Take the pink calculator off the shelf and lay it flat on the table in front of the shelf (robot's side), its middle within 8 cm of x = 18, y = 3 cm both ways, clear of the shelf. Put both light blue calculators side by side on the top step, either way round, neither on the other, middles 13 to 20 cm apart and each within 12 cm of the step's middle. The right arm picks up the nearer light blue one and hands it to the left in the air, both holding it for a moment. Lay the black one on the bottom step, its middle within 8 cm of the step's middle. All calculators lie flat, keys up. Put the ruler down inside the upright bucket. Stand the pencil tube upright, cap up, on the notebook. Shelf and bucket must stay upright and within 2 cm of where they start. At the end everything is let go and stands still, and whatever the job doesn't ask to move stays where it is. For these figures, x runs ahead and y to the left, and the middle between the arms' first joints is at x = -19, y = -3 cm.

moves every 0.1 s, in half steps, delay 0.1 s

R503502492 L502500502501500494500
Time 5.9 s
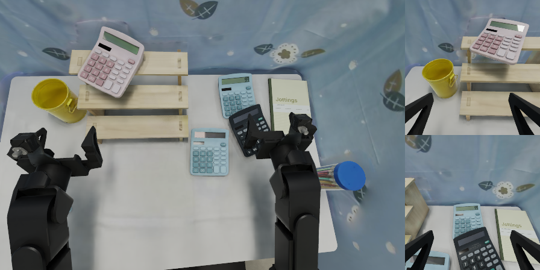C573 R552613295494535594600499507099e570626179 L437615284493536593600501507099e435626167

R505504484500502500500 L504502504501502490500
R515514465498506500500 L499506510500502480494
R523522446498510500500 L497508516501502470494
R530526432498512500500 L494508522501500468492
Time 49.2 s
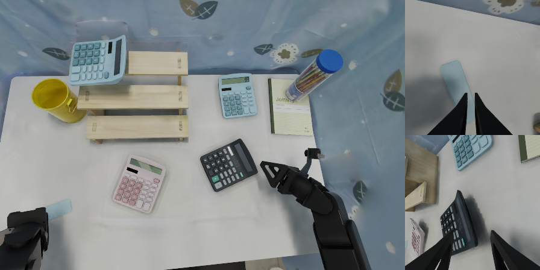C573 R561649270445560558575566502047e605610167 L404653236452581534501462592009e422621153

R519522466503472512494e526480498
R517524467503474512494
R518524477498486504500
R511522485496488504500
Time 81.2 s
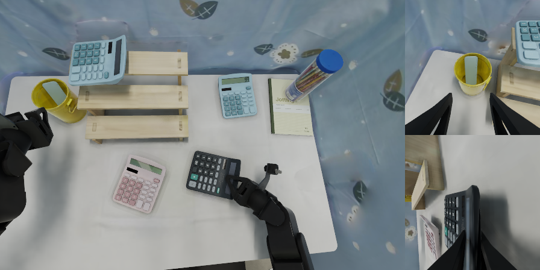C573 R534657261444560557564575484017e581621160 L413619295479557579597499526049e381587197

R494458503
R489440509
R476430520506498501490
R463430531508496503490
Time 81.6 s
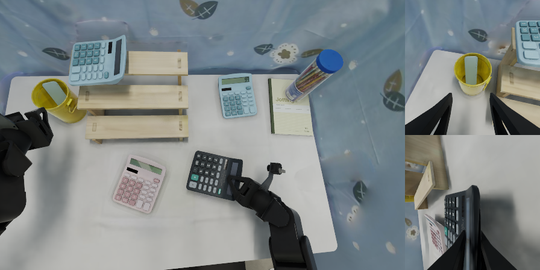C573 R534651261445562555565574482017e581621161 L413619295479557579597499526049e381587197

R446442545508494503490
R439454553506492501490
R453472538504494502490
R454482538504496502490
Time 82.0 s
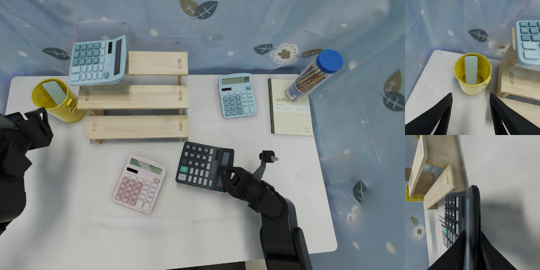C573 R525642267442561554565575486017e577624169 L413619295479557579597499526049e381587197

R448498540500494500490
R444494543502494500490
R444494547500494500490
R442500545498494498490
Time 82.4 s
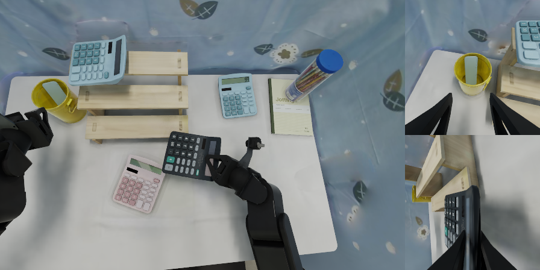C573 R516639274440560554565575489017e572626178 L413619295479557579597499526049e381587197

R446500543500494498490
R442496543500492500490
R442502543498494500490
R446500541498494500490
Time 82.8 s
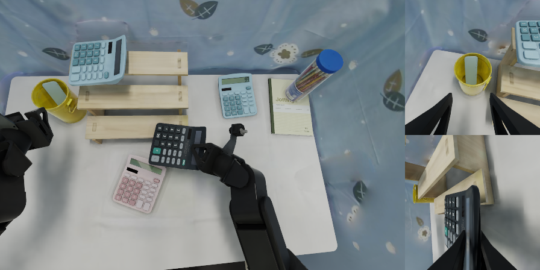C573 R506639281438560551566575492017e567626188 L413619295479557579597499526049e381587197

R446506541
R454518542500496498490
R463518531
R470520525
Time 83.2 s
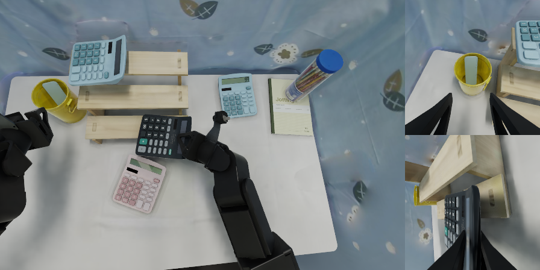C573 R497640287437560549566575493017e561626197 L413619295479557579597499526049e381587197

R476522524
R474522524
R480512518e501492530
R484508519e505492531
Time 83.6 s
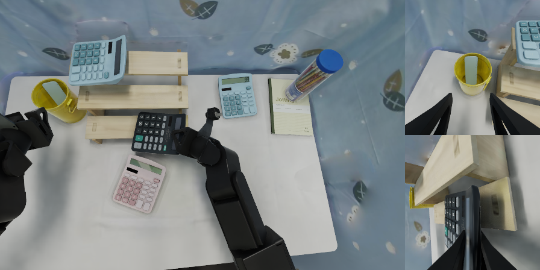C573 R493643291437560549566575493017e558625200 L413619295479557579597499526049e381587197

R490508519
R498512524
R498510522
R498506518
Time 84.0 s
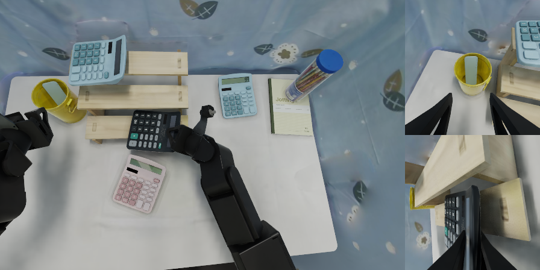C573 R490644292436560548566575493017e558625203 L413619295479557579597499526049e381587197

R498504520
R496506522e512490529
R498504520e513490529
R501502514501498494529
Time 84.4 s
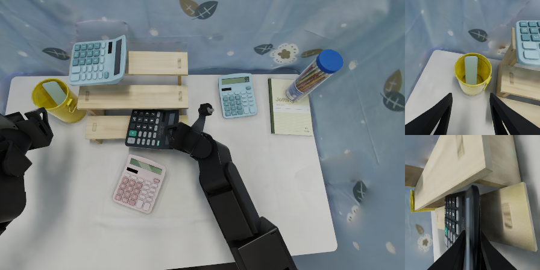C573 R488645294435559548565576493017e558624205 L413619295479557579597499526049e381587197

R513506511500502496529
R509506511500500496524
R509506509500500496505
R509506509
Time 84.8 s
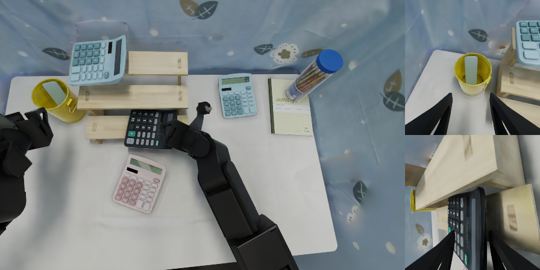C573 R488644295436559549565576494044e558624207 L413619295479557579597499526049e381587197

R507508507
R504506504
R502504502
hold
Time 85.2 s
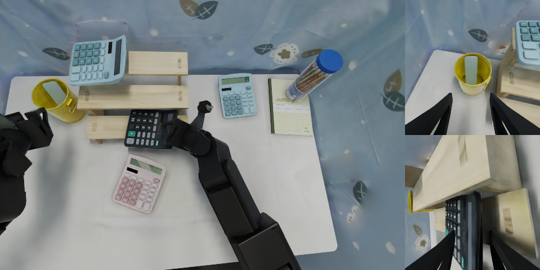C573 R489645296437560549566575493044e559623208 L413619295479557579597499526049e381587197

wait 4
R506496497
R510494495
R529482485
R542468474
R556452461
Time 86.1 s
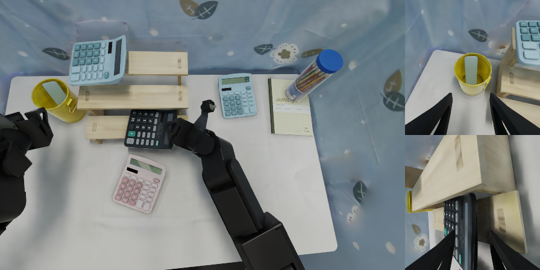C573 R492643295437561548567574494044e562623207 L413619295479557579597499526049e381587197

R563452449
R564468483503498490500
R563488520504494480500
R544498528504496482500
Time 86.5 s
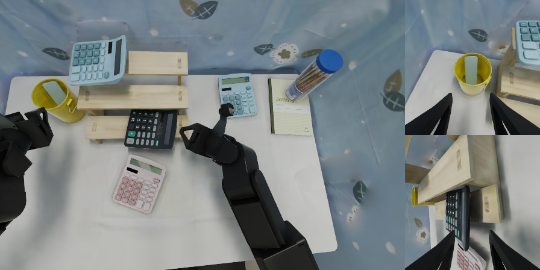C573 R504637290439564547570571495044e571623204 L413619295479557579597499526049e381587197

R537504539504494480500
R537518539500490476500
R546520546500492474500
R552516549502494474500
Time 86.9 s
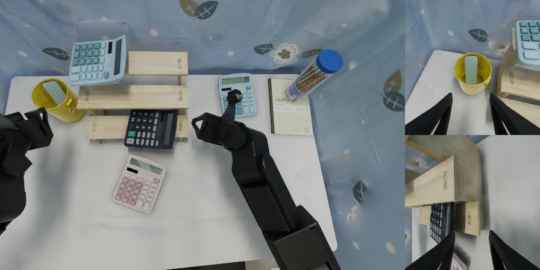C573 R512638298447571546580560500044e577618213 L413619295479557579597499526049e381587197

R548520546500492474500
R545522542500492476500
R550520547500494474505
R550522545500492472505
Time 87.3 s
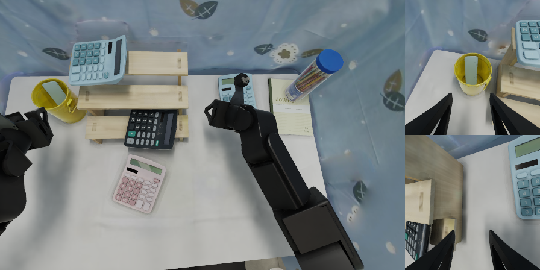C573 R521640308457579545589545507045e583611222 L413619295479557579597499526049e381587197

R545520542500492476500
R550518545500494476500
R552522547500492472500
R548520542498494476500
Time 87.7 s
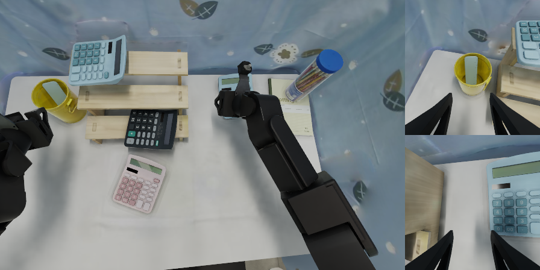C573 R530643317469584544595528514048e586605230 L413619295479557579597499526049e381587197

R545518540498496478500
R539518534500494480500
R534518529500496482500
R532514525499498484500
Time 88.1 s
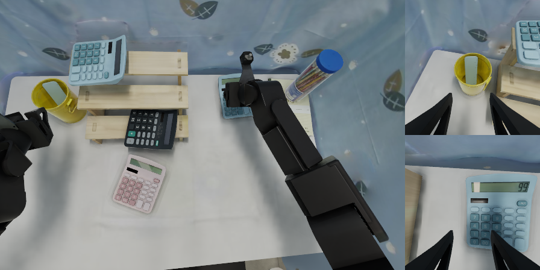C573 R537646325479588543597514519048e586599237 L413619295479557579597499526049e381587197

R523512518499498488500
R513506509501500494500
R511506507500498496500
R511506509501498494500
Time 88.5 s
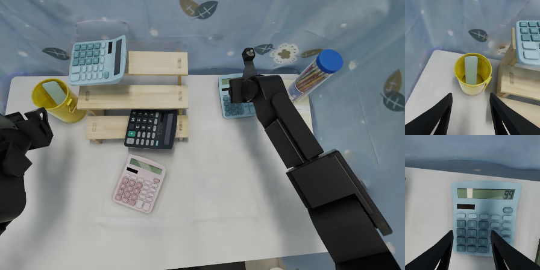C573 R541647328485589543598507520048e586596240 L413619295479557579597499526049e381587197

R515506511499500492500
R513502511501498494500
R509504511501498494500
R511506509501498492500
